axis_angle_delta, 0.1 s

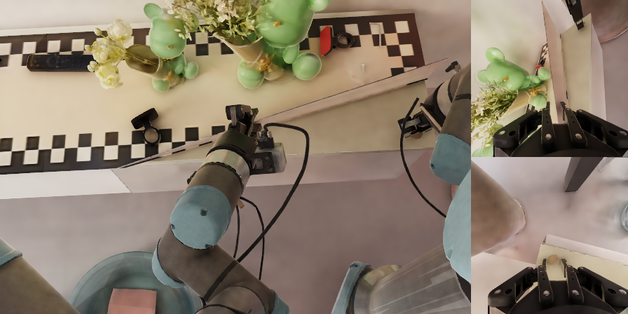R 372 -485 17, 14 -1 -99, 9 100 0, 37. L 491 -184 73, 59 -51 -63, -70 6 -71, 26. Camera 174 -36 890, 30 -11 -95, -38 -92 -2

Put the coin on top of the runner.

right position: 0.0 0.0 -0.3; rotation: -0.87 0.45 0.21 0.1; gripper: 3.7
left position: 0.0 0.0 0.0; rotation: -0.91 -0.41 0.05 0.1; gripper: 2.6
